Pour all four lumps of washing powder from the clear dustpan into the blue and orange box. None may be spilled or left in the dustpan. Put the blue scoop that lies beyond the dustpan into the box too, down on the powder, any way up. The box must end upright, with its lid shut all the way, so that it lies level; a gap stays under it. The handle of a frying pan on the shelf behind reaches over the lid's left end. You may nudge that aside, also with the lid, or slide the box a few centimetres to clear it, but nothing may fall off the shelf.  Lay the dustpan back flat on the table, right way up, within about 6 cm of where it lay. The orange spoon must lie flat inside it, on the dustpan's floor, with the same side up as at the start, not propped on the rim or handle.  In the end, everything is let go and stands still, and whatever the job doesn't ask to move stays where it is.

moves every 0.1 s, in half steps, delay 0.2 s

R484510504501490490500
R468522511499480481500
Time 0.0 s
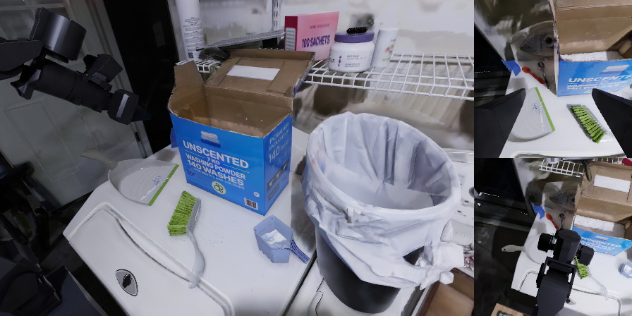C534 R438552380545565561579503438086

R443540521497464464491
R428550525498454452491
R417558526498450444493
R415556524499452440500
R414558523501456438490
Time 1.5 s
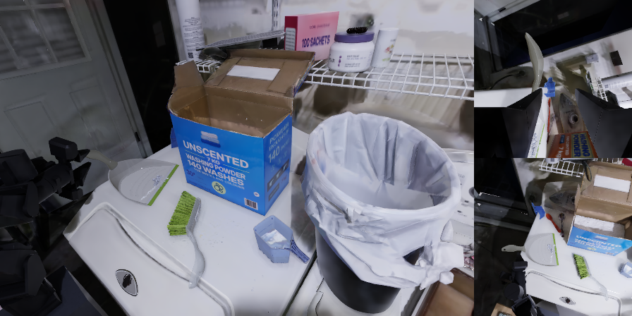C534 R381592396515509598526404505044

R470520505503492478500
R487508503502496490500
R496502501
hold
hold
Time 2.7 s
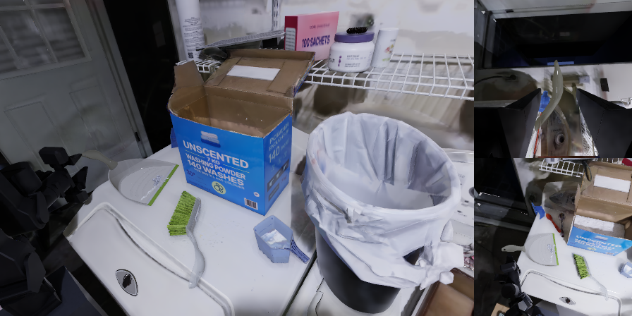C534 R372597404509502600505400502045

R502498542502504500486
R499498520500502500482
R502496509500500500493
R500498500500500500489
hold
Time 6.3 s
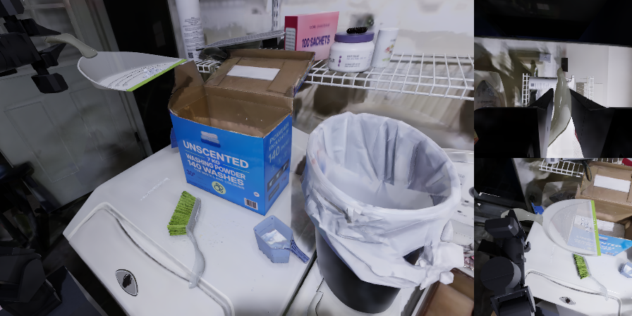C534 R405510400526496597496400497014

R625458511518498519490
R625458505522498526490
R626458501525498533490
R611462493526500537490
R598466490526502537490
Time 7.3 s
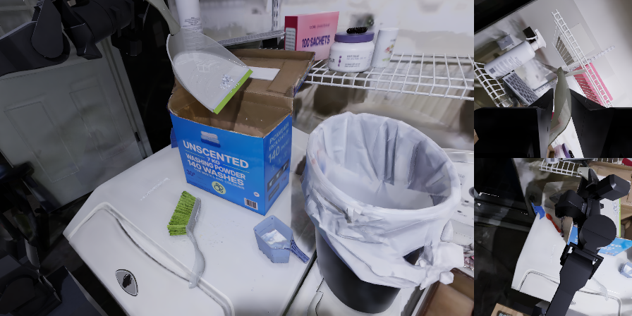C534 R456494400536477590541417463014

R545474478521510524490
R543472476521510522490
R541474475521510522490
R542476474521510522490
R542478474521512524490
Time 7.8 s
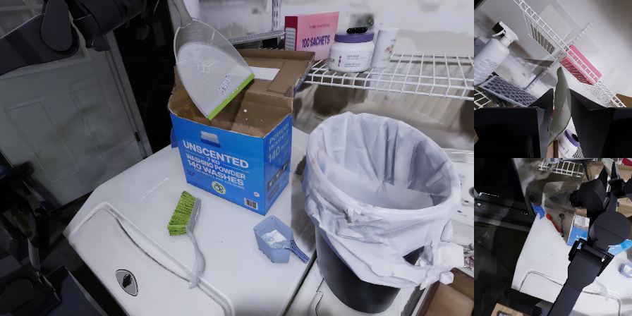C534 R468487395551470581553437444014

R544478472523512524490
R543480470522512526490
R536482474519510521490
R530490479516508519490
R515494489508504508490
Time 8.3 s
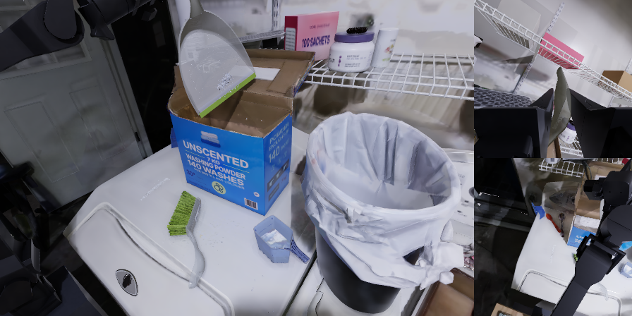C534 R479483388566469569557460428014

R505496497
R498498500
hold
hold
hold
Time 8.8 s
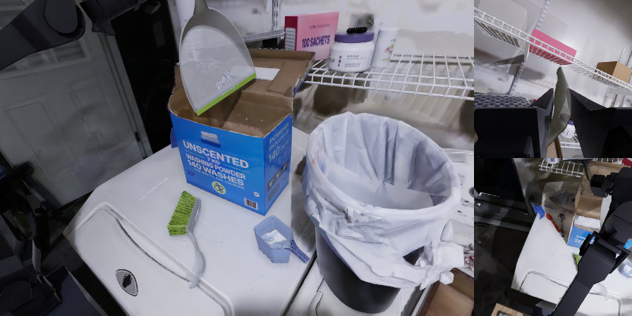C534 R481482387568469566557465425014

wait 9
R477506502493500494490
R454512501485500486490
R420526506473498477490
R397536509468496473490
R381548513464494470490
R381552513466492471490
R382556511468492471490
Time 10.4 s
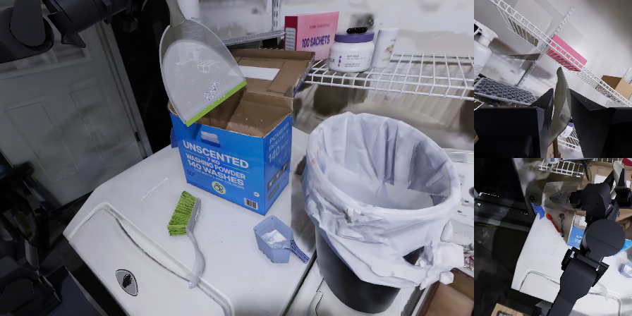C534 R460488388560472575550440438014

R380554509471492470490
R380556509471492468490
R382558511471490468490
R382558509475490467490
R382562509476490465490
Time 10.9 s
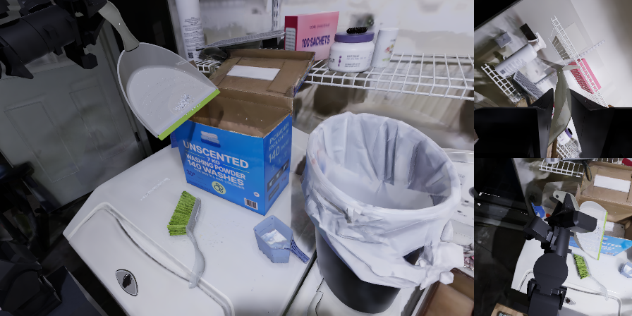C534 R428501391545478586534414461014

R383560507478490464490
R382560509481488462490
R384564512483488463490
R386566510484488465490
R393572514488486472490
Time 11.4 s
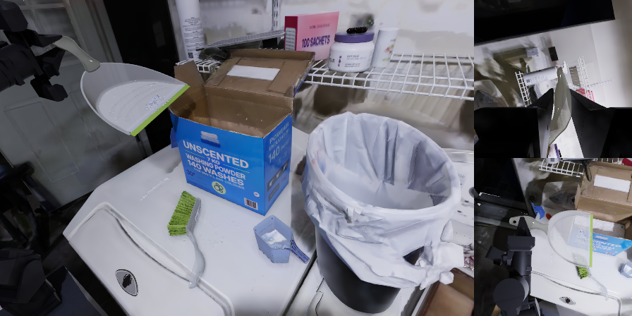C534 R401514392530482594509403478014

R398582519491484477490
R422600532492484490490
R445612540491486502490
R470622544488492507490
R480624545487494509490
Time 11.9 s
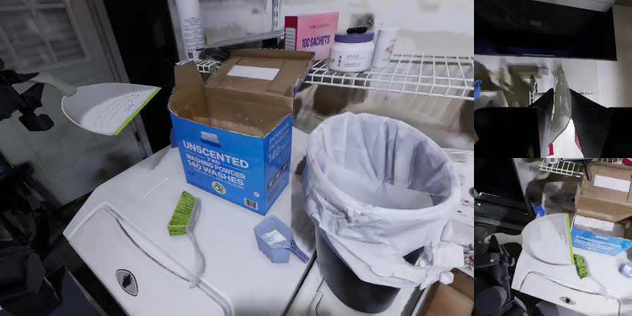C534 R376538398514487598493401487014

R491628545489496510490
R495630544489498512490
R498628539489498510490
R499628535490498508490
R498608524494498507490
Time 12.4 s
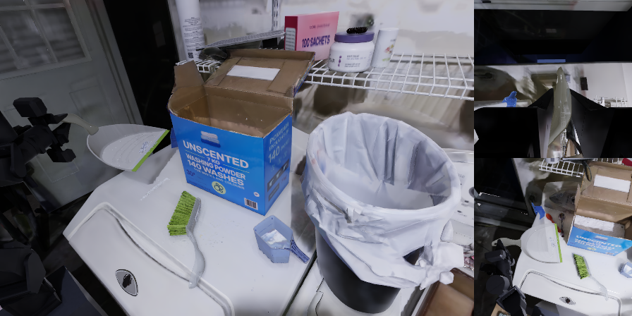C534 R373570409512498599502400497014

R498590514
R499572506
R501568502
R500556500
R500544498
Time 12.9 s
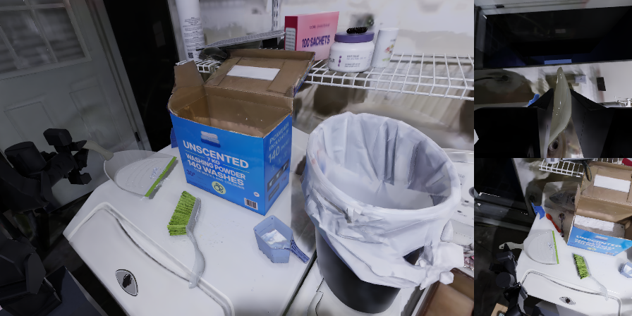C534 R373590412511500599506400500014

R500524498498500500540
R500510500498500500540
R500502500498500500539
R500502500500500500518
R500502500
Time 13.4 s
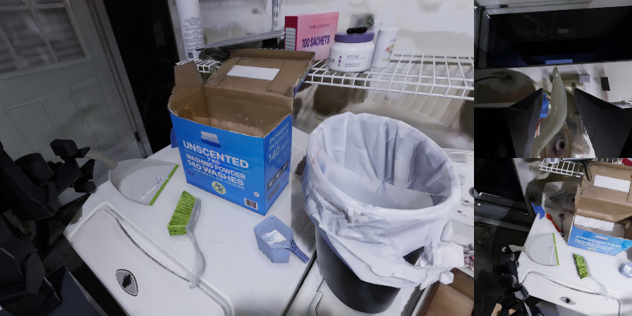C534 R373597412511501599505400500049

hold
hold
hold
hold
hold
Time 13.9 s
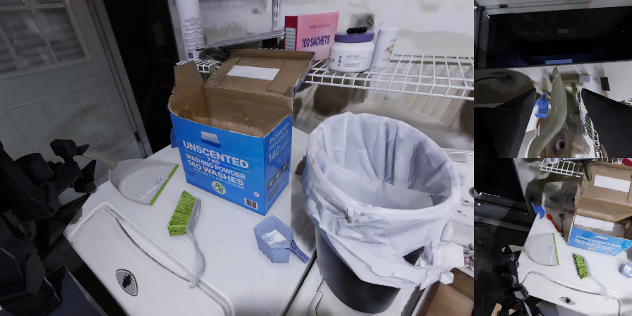C534 R373597412511501599505400500059

hold
R498500475499498498500
R494500449
R500498428499496504500
R508492420499496512500
R535484437494502533500
R555474460491508553500
R575468488487514569500
